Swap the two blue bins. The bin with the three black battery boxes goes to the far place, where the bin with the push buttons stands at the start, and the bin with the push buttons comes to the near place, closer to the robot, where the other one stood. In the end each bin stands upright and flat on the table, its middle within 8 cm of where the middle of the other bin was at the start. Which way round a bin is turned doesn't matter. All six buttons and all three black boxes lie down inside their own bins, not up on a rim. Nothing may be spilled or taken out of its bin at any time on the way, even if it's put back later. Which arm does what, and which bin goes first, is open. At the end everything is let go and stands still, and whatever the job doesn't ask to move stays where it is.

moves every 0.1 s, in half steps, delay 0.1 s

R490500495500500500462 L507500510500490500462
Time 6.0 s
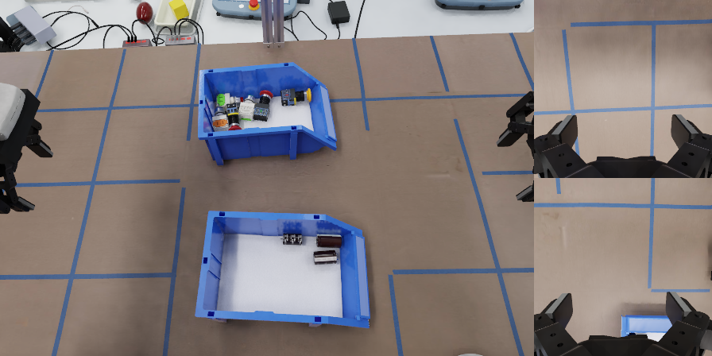C565 R592622306501600497500497400085e593534190 L408620306499600498498498400085e408534189

R479500487500500500462 L513500519500480500462
R458500474500500500465 L528500538500466500466
R437500460500502500474 L541502556500456500475
R419504445500504502484 L552504573500450500485
R410506435500504502493 L557508583500450500494
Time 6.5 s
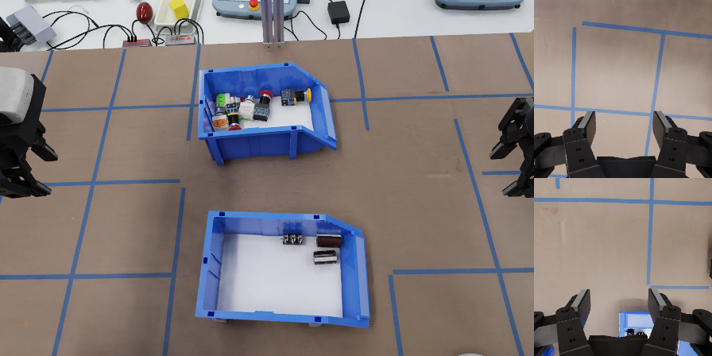C565 R587622305501600497501497400050e593535189 L411619310499600499513499401050e409532193

R430506442 L546508569500460500500
R432506442 L546510571500460500500
R428508440 L548508573500456498500
R439508448 L542506562500464498500
R433510444 L546506567500462498500
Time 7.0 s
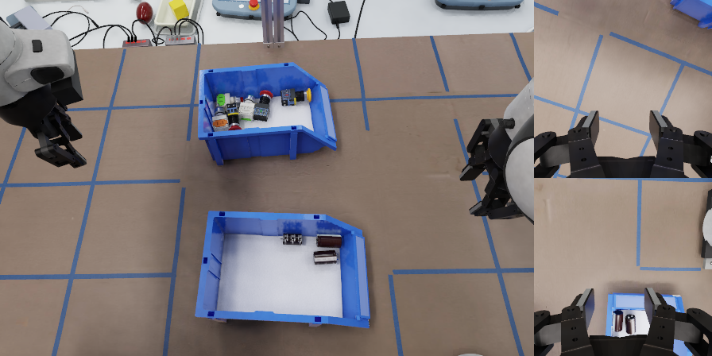C565 R573622297501600498501498400047e595539182 L420620322499600499538499408047e412528206

R428512442502504502500 L550508573500458498500
R441512449 L544508563500464498500
R437512446 L548510569500460498500
R432514442 L550512573500456498500
R443512449 L544512563500464498500
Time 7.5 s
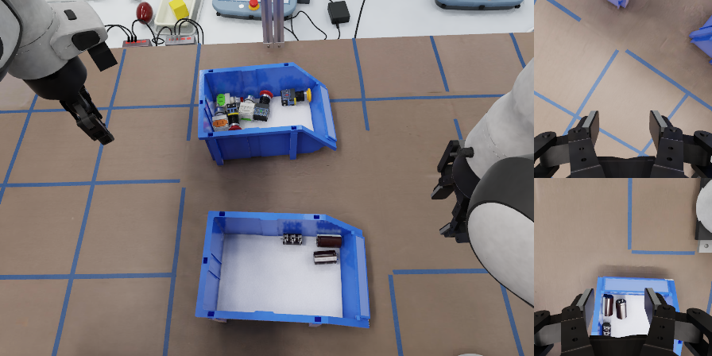C565 R561622290501600499500499400047e597542177 L427621332499600499558500418047e413526218

R437514446 L548514569500462498500
R432516442500506500500 L550516573500458498500
R443516449 L540514564502464500500
R439518446 L544516569502462500500
R435520444 L544518573502458502500
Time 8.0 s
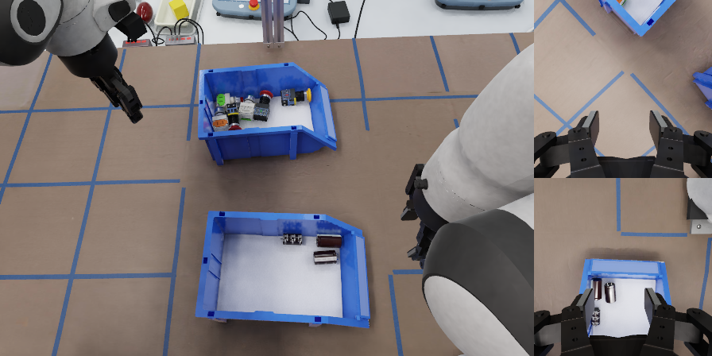C565 R548624281501600500500500400047e600544174 L437623344501600499576499436047e414526231

R445520451 L536516564500466502500
R441522449 L540520570500464502500
R435524448 L543524576500458502500
R443522457 L536522564502464502500
R435526458 L542528570502464502500
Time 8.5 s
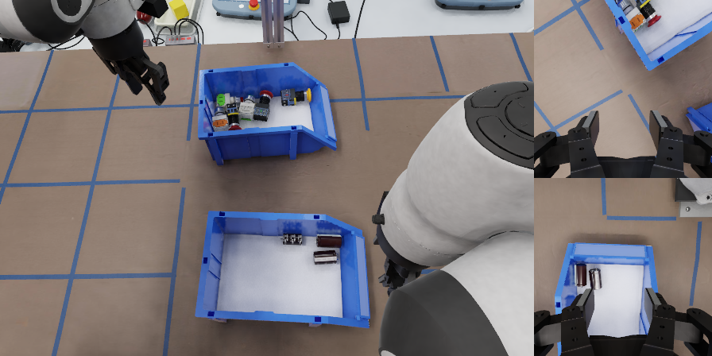C565 R539626273501600499499499400047e601545174 L443625353501600499588499453047e414528242

R427530458502506504500e496494506 L546532571502460502500
R436528466502504504500e492494506 L542528562502466502500
R436534466 L544534563500464502500
R438536468 L542538560500464502500
R436538468 L540538558502466502500
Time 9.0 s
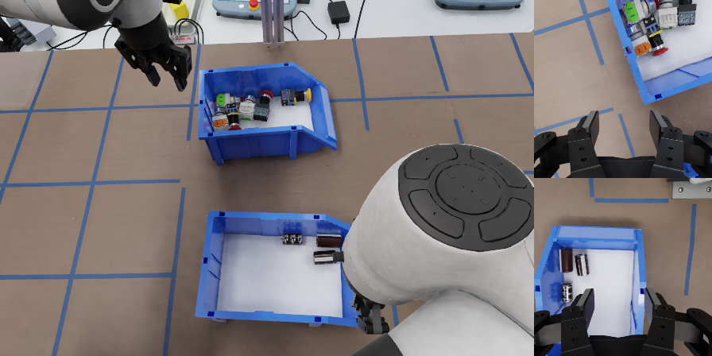C565 R529630267501600500499500400047e601545173 L450630363501600499597499474047e414532254

R451530477 L529530544502476502500
R457530481 L522528539502476502500
R461528482498504502500 L516526533502476502500
R463530482498506504500 L514524529502476504500
R465528482 L512524527502478504500
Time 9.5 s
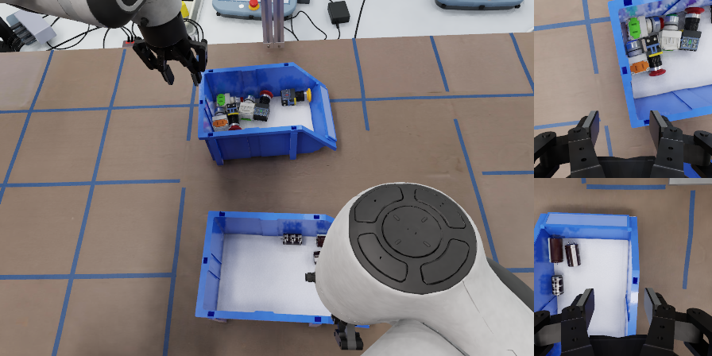C565 R523634263501600501498501400047e600544175 L455635369501600498599499490047e415536263

R467526484 L512522525504482504500
R473522488 L509518521504484502500
R475522487 L507518520504484502500
R475522487 L505518518502482504500
R475524487 L505518518502480504500
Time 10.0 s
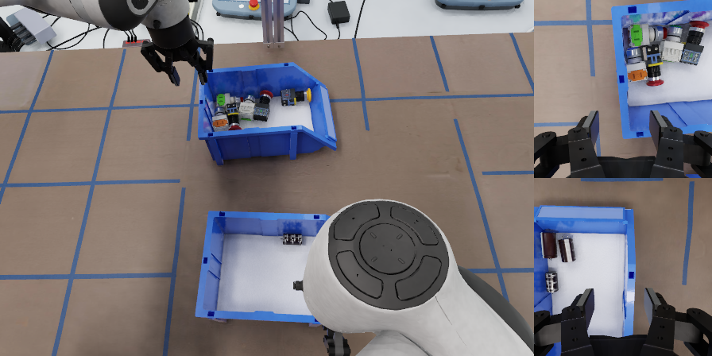C565 R520637261501600501497501400047e599542177 L457638372501600499600499500047e415538266

R477522489 L505516516502484504500
R481518491 L503512514504490504500
R484514493e490494509 L501508512504494504500
R486512493e492496506 L499504510504496502500
R486510495 L498504508
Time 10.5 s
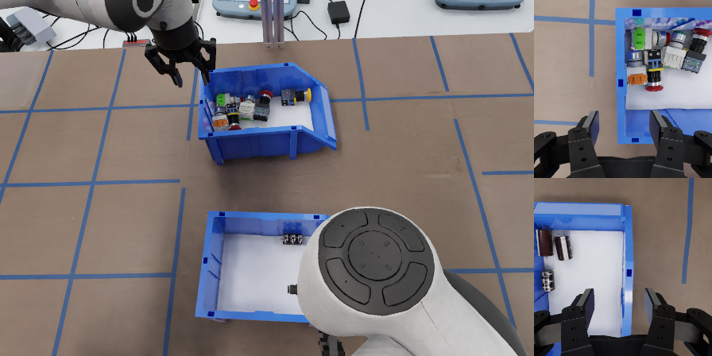C565 R518639260500600500497500400047e598542178 L458640373501600499600499506047e416539268

R490508497 L498504508
R494506498 L498504506
R498504500 L500504504
hold
hold
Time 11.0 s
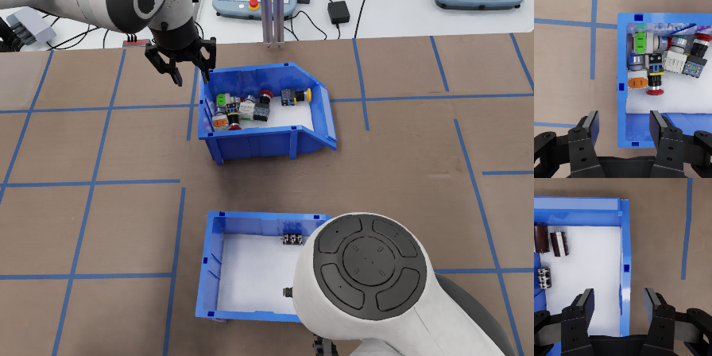C565 R517640260500600500496500400047e597541178 L457640374500600500600500508047e416539268

hold
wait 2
R504516496 L498516504
R506534492 L497534510
R507562488500502498500 L495562516
R511584485 L495584518498502500500
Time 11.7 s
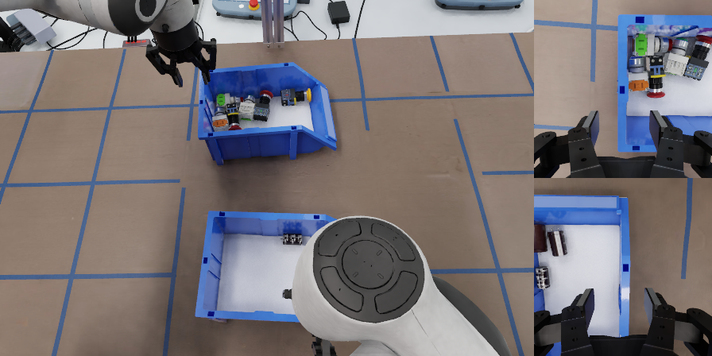C565 R516642259499600500496500400047e597541179 L457643375500600501600500508047e416540269

R509570487 L499572512
R508574492 L500574508
R504570494498502500500 L502568508
R504564496 L500556506
R504562498 L500552504
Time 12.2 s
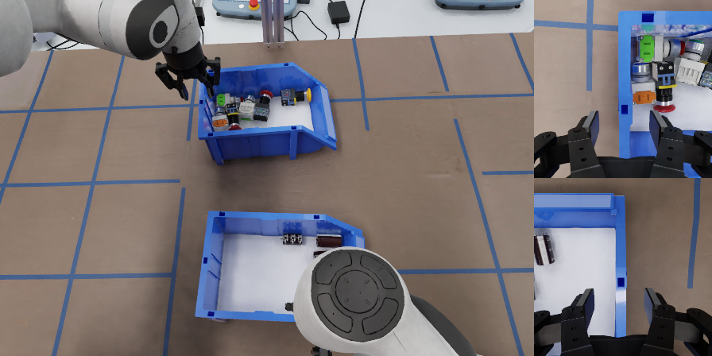C565 R517655257500600501495501400047e593538183 L456657377500600500600500507047e417545276

R504554500 L500546502
R502548500e462484534 L500540500
R502542500e466488528 L500534498
R502534500 L500526498
R502526502 L498520496
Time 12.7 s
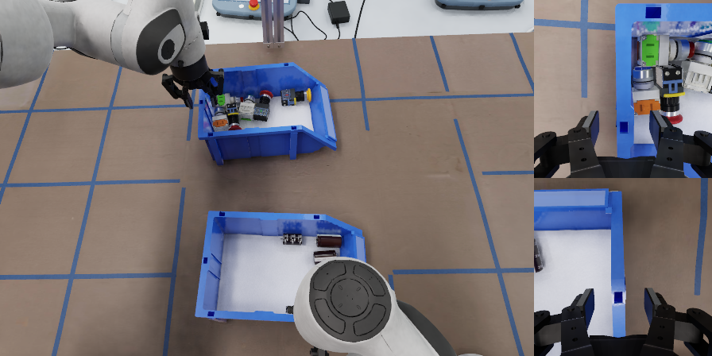C565 R517664257500600500493500400047e587535189 L457666377500600499600500507047e417548279

R502524502 L498518496
R504524502 L498518496
R504526502 L498518496
R504524502 L498518496
R504518502 L498512496
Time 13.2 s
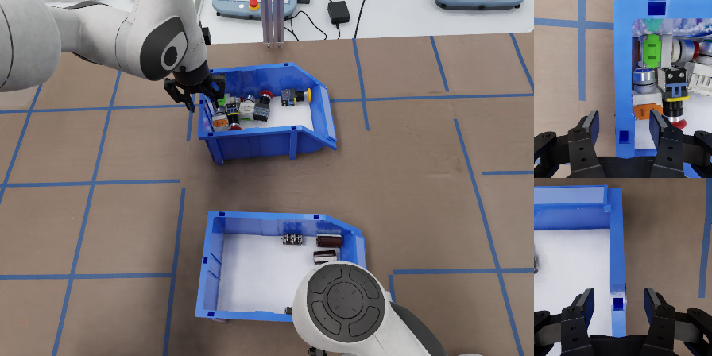C565 R517668257500600501493500400047e584533193 L457669378500600500600500507047e417550281

R504512500 L498508496
R504508502 L498502496
R504504502 L498500496
R504504502 L498500496
R504502502 L498500496
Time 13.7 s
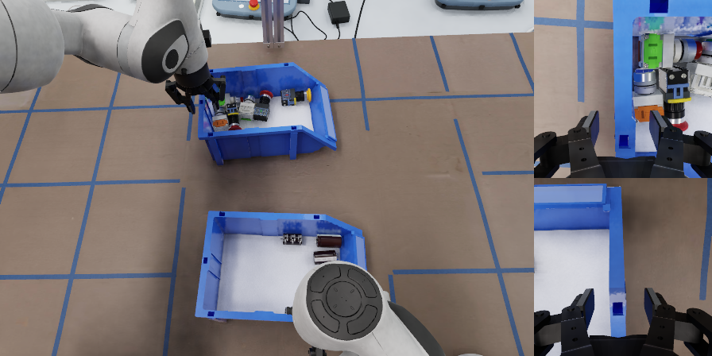C565 R517669257500600500494500400047e583533195 L457670378500600499600500507047e418550281

R504502502 L498500496
L498500494
L498500494
L498500494
L498498496
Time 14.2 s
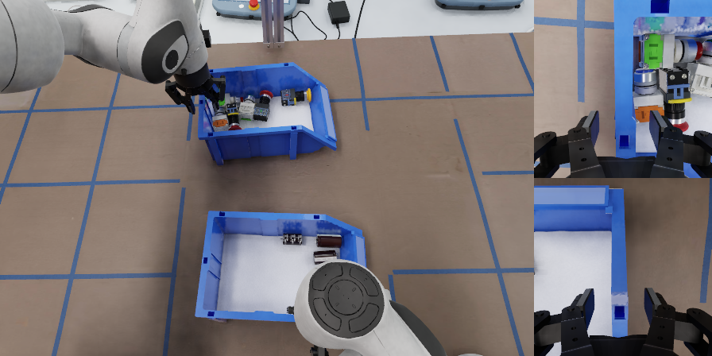C565 R518670257500600500495500400047e583533195 L457671378500600500600500507047e418550281

L498496496
L498496498
L498496498
L498496498
L498496498
L500496498
L500496498
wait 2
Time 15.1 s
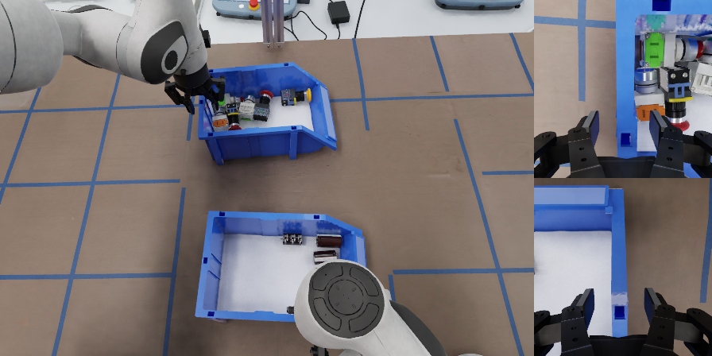C565 R518670257500600500494500400047e583533195 L456670377500600500600500507047e418550281

hold
hold
hold
R500500500500500500460 L500502500500502500460
R500500500500500500460 L500502500500502500460
R500500500500500500460 L500502500500502500460
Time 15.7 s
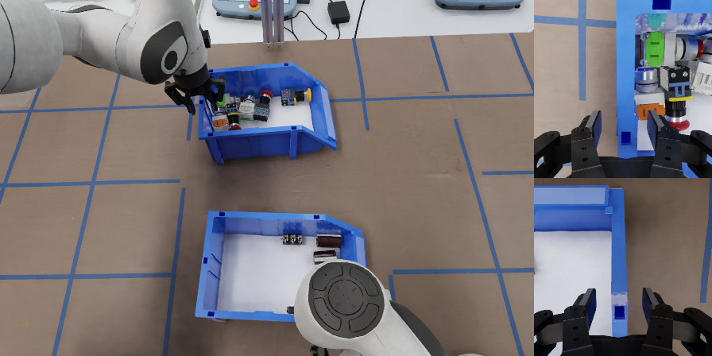C565 R518670257500600500494500400039e583533195 L456670377500600500600500507038e418550281

R500500500500500500466 L500500500500502500467
R500500500500500500475 L500500500500502500476
R500500500500500500485 L500500500500502500485
R500498498500500500486 L500500500500500500485
R500498498500500500486 L500500500500500500485
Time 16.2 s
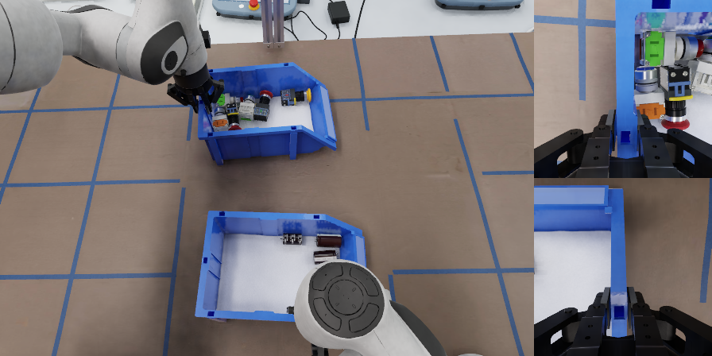C565 R518669257500600500494500400014e583533195 L456670377500600500600500507015e418549281

R500498498500500500486
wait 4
R500490498 L500492500
R500480498 L500482500
R500464498 L500468500
R500450500 L500452500
R500442502 L500442500
R498440504 L500434500
R496450504 L500442500
R492460508 L502450502
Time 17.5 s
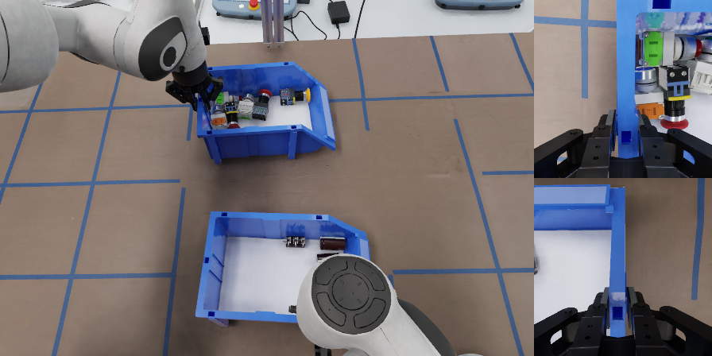C565 R519665256500600498494498400014e587534190 L456667377499600500600501506015e418548279

R490468509 L504458502
R492474508 L504464502
R492476508 L506470502
R492476508 L506478504
R492478508 L508488504
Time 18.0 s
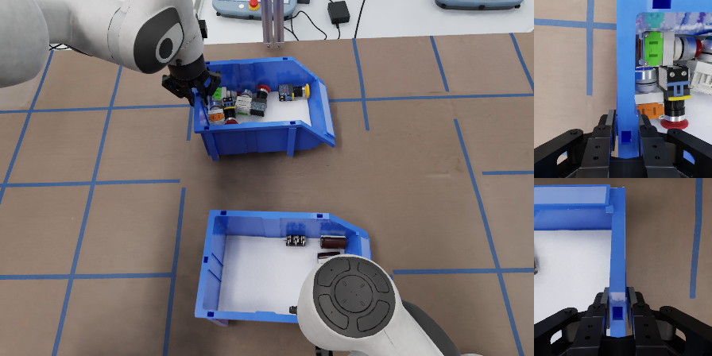C565 R519663256500600498494498400014e589536187 L455663377498600500600502507015e417547278

R494484506 L506496502
R498492506 L506502504
R502498504 L504504504
R504502502e496502494 L504504504
R502504500 L504504504
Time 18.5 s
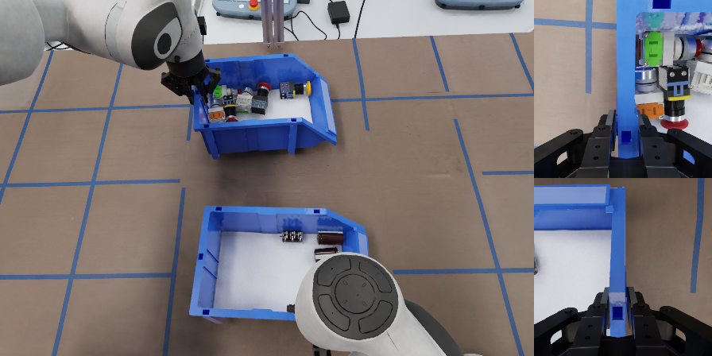C565 R517660257499600500495500400014e590537185 L456661376500600500600500507015e417546277

L502504506
L502504506
L500504506
L500504504
L500504502
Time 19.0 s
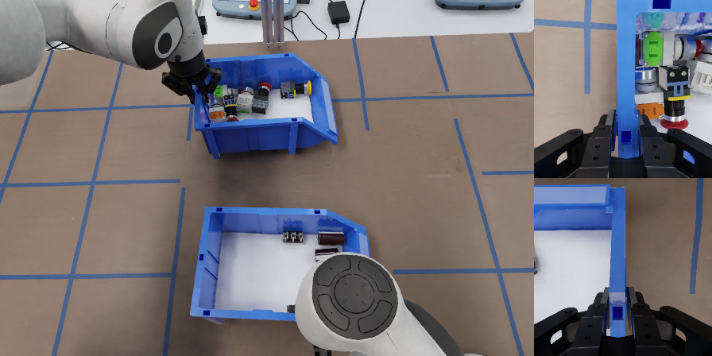C565 R518660257500600500495500400014e590537185 L456661377500600500600500507015e417546277

hold
hold
hold
R505498512 L486498501
R511498521 L472498500
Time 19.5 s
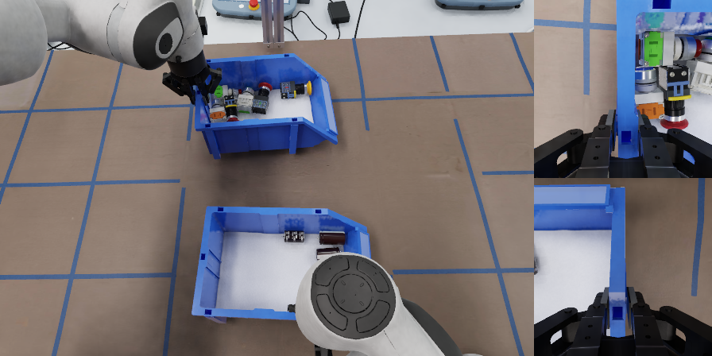C565 R518661257500600500495500400014e589537185 L456662377500600500600500507015e417546277

R531494542 L446494499
R546492557 L424492497
R560488567 L405488492
R572488568 L397484486
R576488564 L395480478502502502490
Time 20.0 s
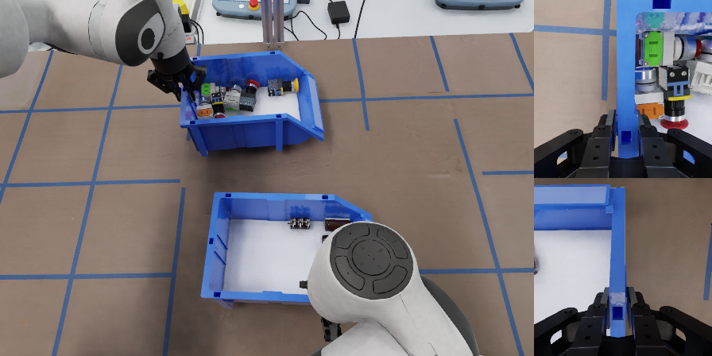C565 R523660266499600500494500400014e587537186 L446662380501600499600499507015e414546278

R580492557 L396480472
R579494555e494504492 L398482468
R579496553502498498490e490504495 L400486466
R583496555 L402490462
R585498555500496498490 L401492458504502502490
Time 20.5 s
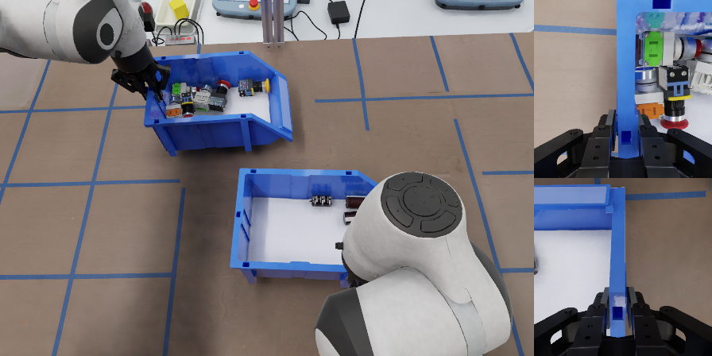C565 R536658277499600500494500400014e584536186 L427660379501600498600499506015e408544275

R585498555 L405494456
R582500559 L415494445504504502490
R578502563500496500490 L424492434506504502490
R574506564 L431492426506504502490
R564508572 L446490409506502502490
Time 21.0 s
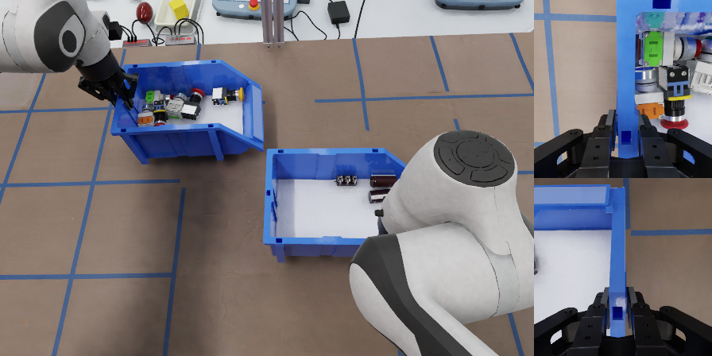C565 R551657288501600500496500400014e580536190 L411660373501600498600499504015e404540270

R555510581498496502490 L458490394506502502490
R545510583 L467490388506502502490
R533512588498496504490 L479488379506502502490
R525514589498496506490 L489488376506502502490
R519514589498496506490 L495488376506502502490
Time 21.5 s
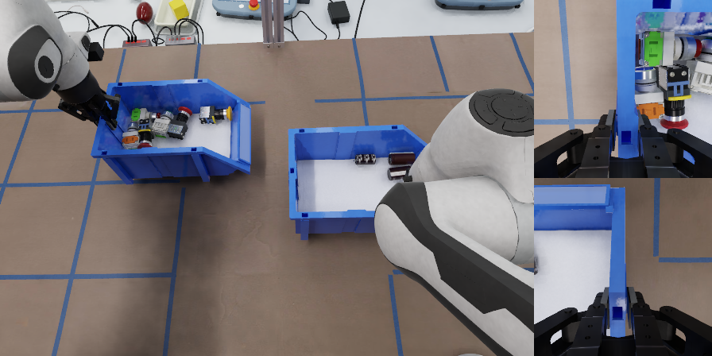C565 R563656303502600501498501400014e576531203 L404660357501600497600499502015e405534259

R511514589496498506490 L501488376506502504490
R508516592496498504490 L505488376508502504490
R504516592498498504490 L507488377508502504490
R498518596 L515488379508502502490
R492520597 L521486381508502502490
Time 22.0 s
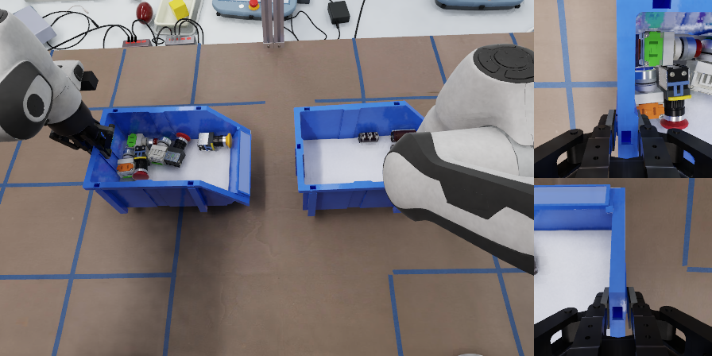C565 R566656316502600501501501400014e578528218 L405660340501600496600499501015e407529246

R488520597 L523486382508500502490
R476522598498502506490 L529486386508500502490
R466522600498502506490 L533488388510500501490
R460522599498504506490 L536488392510500501490
R449522591498504506490 L544488395510500501490
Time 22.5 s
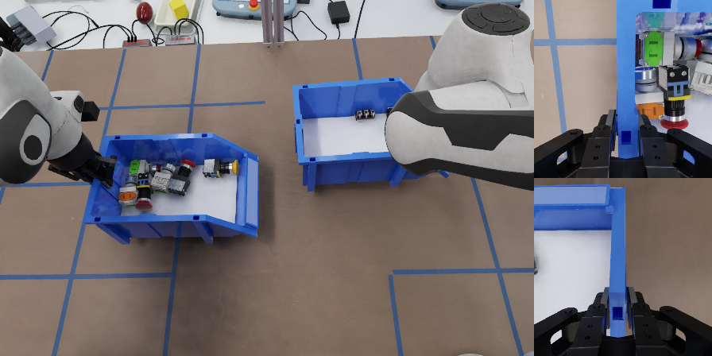C565 R566655332502600501502501400014e583528235 L410660322501600496600499500015e411526231

R441522586498504506490 L550488401510500503490
R435522578496504504490 L554488407510498503490
R424522565496504504490 L561490412510496503490
R415522553494504502490 L567490418510496501490
R408522544494504502490 L570490424508494502490
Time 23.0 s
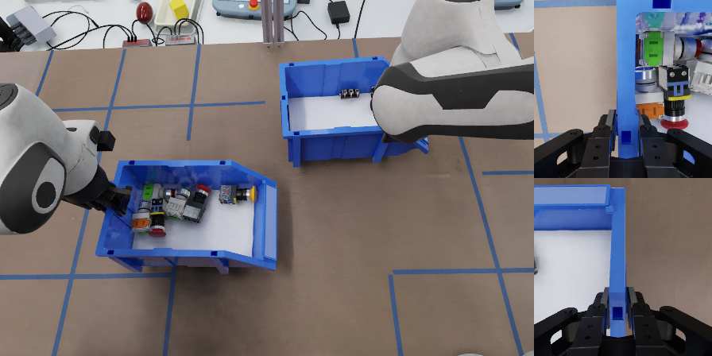C565 R558655347501600502502502400014e589530250 L421660307501600496600499498015e414527215

R400522534494504502490 L574490431508494502490
R398522528494504502490 L576490437506494502490
R397522522 L577490441506494502490
R397522516 L579490445506494502490
R397522514 L579490447506494502490
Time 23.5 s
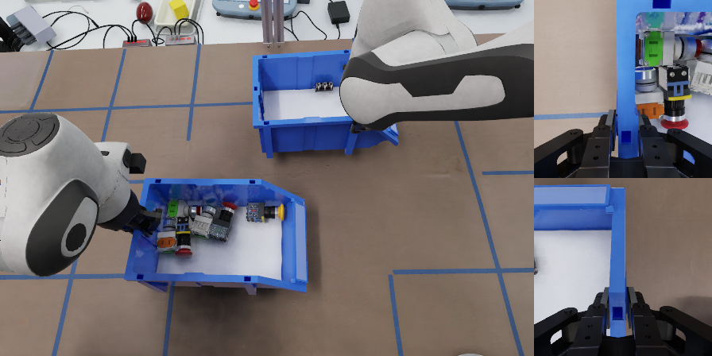C565 R542655353500600502501502400014e590534260 L437660296500600498600500498015e415528205

R399524512 L579490449506494500490
R398526510 L579494451504494500490
R398530510 L579496455504494500490
R400534510 L580498457504494500490
R406544510 L580506463504492500490
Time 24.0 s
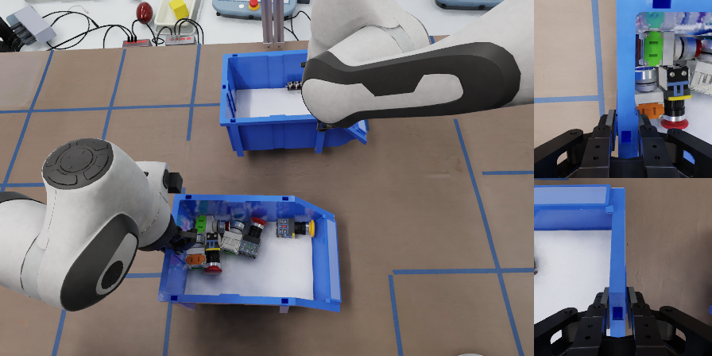C565 R524655354499600501501501400014e587538267 L453660288499600498600501497015e414529201

R419550511 L574512471504492498490
R432554510 L565516478504492498490e513496521
R450550509 L551516489504494496490e513494523
R466552508 L536522498506494496490
R476554505 L522524507506494498490
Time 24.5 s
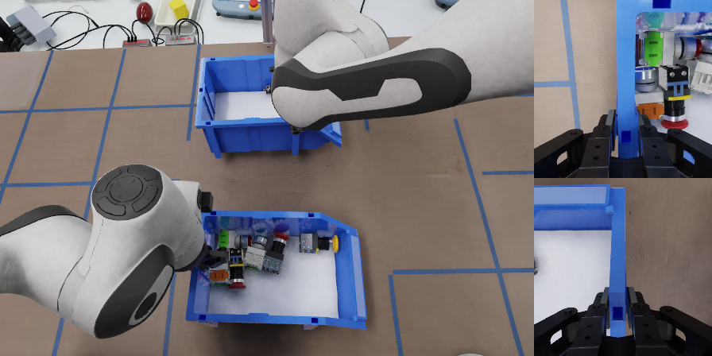C565 R512659355498600500501500400014e583543274 L464663281499600498600501497015e416529203

R484552503 L513524511506492498490
R484550501 L511522511506492498490
R484548499 L511520513506492498490
R484542499 L509514513506494498490
R484542499 L507512514506494498490
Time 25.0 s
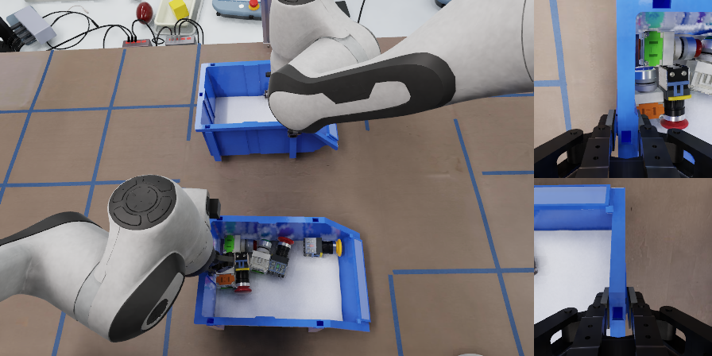C565 R511664356499600499501499400014e582546277 L466668280499600497600501498015e419528208

R484542499 L507514514506494498490
R486542501 L505516512506494498490
R484540501 L503514510506494498490
R484536501 L500510508506494500490
R484532501 L498508508506494500490
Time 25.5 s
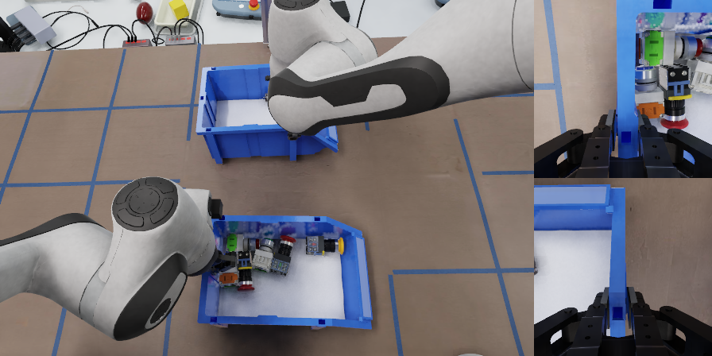C565 R511666356500600498501498400014e581547279 L467669280500600498600500498015e419528211

R484530499 L498506508504494500490
R484528499 L498506506504494500490
R486526497 L496506506504496500490
R490522497 L496504504
R496516496 L494502504
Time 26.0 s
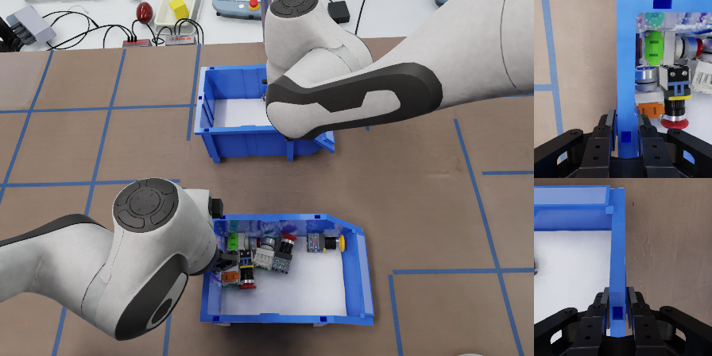C565 R509668356499600500500500400014e580548279 L468670281501600499600499500015e420527212

R500512498 L492500502
R502510498 L492500500
R502508498 L492500500
R502506500 L494500498
R502504500 L494500498
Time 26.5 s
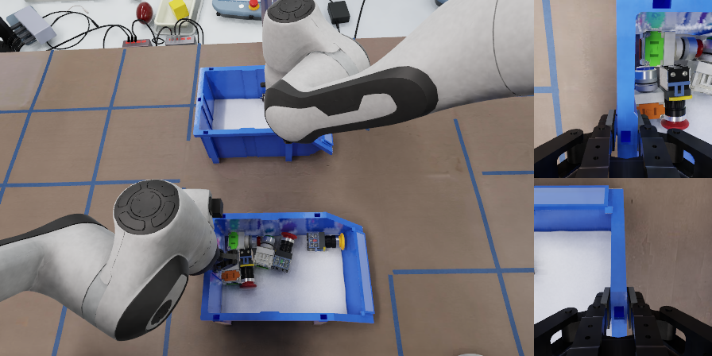C565 R509669356500600500500500400014e580549280 L468670282501600500600499500015e420527213

R502504500 L494500498
R502504500 L496500496
R502504500 L496500496
R502504500 L498500496
R502504500 L498500496
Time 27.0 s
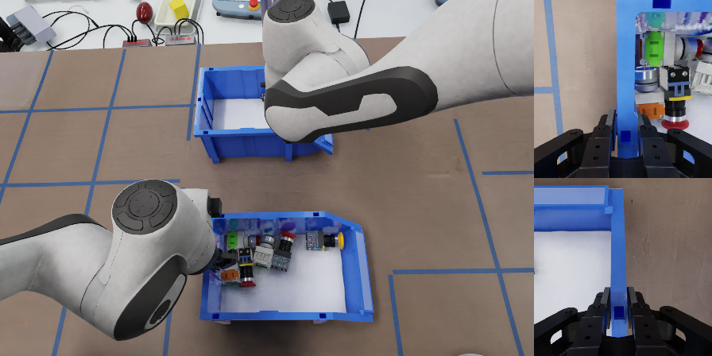C565 R509669356500600500500500400014e580549280 L467670282501600500600499501015e420527213

R502502500500498500540 L498498496500500502540
R502502500500498500540 L498498496500500502540
R502496500500498500540 L498492496500500502540
R504488498500498500540 L498486496500502502540
R504452496500498500540 L500456494498502502540
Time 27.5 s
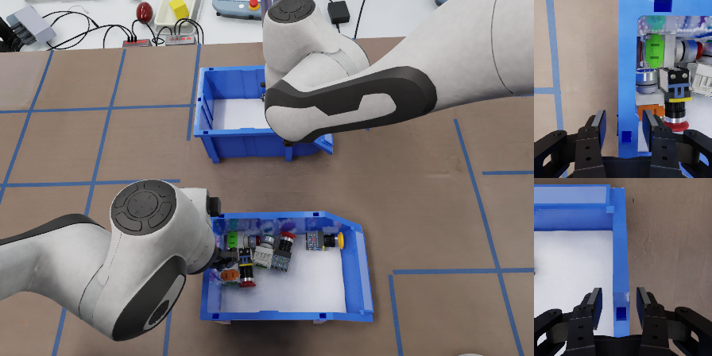C565 R508670356499600500500500400037e580549280 L467670282501600501600499501039e419528211

R504420496500498498540 L500426492496502502540
R505376490498498498534 L502386492496502500533
R509342479496498498526 L506354494498504500524
R512324471494498498517 L506338494500504498515
R516322467494498496508 L504334492500506500506
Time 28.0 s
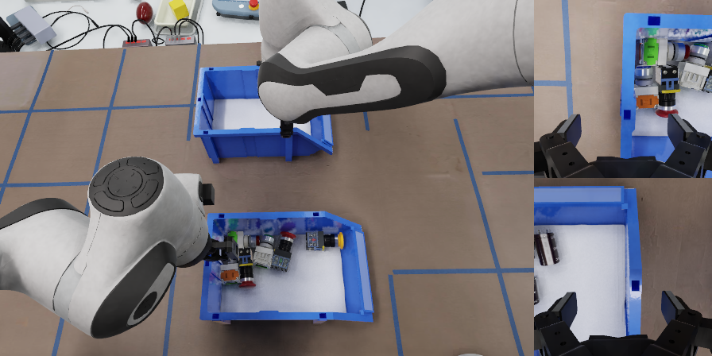C565 R507656360498600502500502400081e580546277 L467655282500600500600500503082e413531197

R518372465494498496500 L500384492500506500500e479542413
R516426463494498496500 L499434490498506500500e495526450
R514470463492498498500 L497476490496506502500
R512494463490498499500 L498498492492506502500
R512498463490498499500 L500506494490506503500
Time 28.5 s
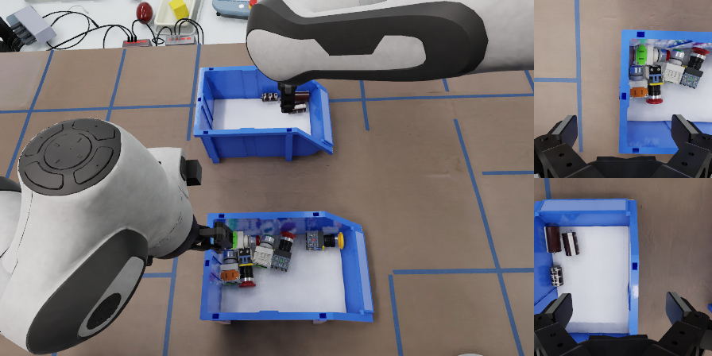C565 R507637361499600504500504400085e581540268 L467637282501600504600499503085e408538182

R512498463490498499500 L502506496492506500500
R508496469492498498500 L504504498492506500500
R509492477 L508502500494504500500
R507490486 L510500499
R506492492 L512500499
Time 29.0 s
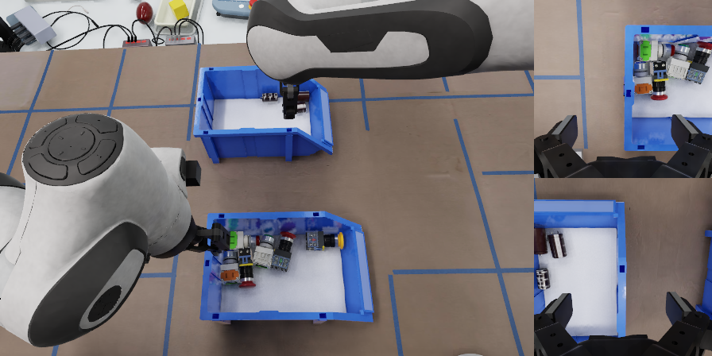C565 R508638357499600499501499400085e581540268 L466637282499600501600501501085e409537182

R504494496 L508498500
L504500498
hold
hold
R498502504
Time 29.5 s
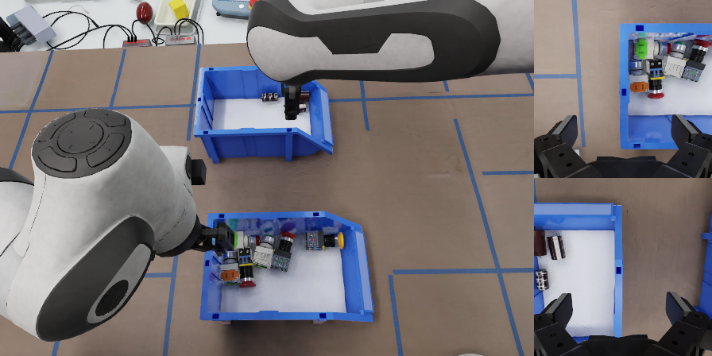C565 R509636356500600500501500400085e581538266 L467637281500600500600500501085e410537183

R498502504
R498502504
R498502504
R498502504
R498502504
R498502504
R498502504
R498502504
R498502504
R496502504
R496502504
R496502504
R496500504
R496500504
R498500504
hold
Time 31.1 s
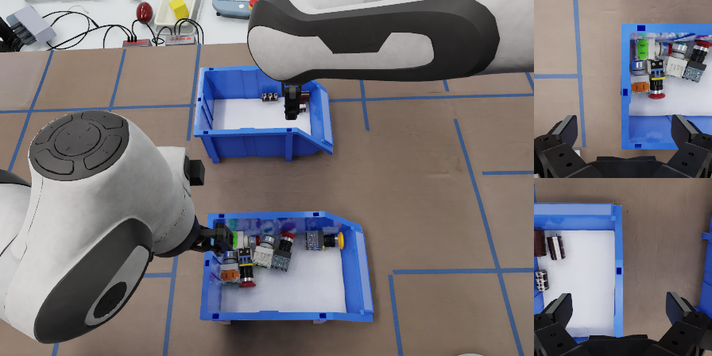C565 R509637356500600499501499400085e581539267 L467637281500600500600500501085e409537183

hold
hold
hold
hold
hold
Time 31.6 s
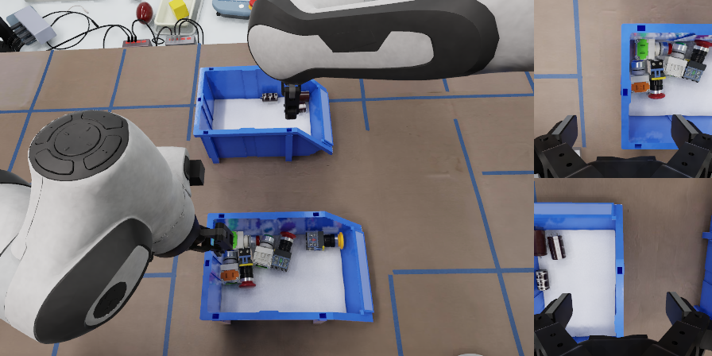C565 R509637356500600499501499400085e581539267 L467637281500600500600500501085e409537183

done
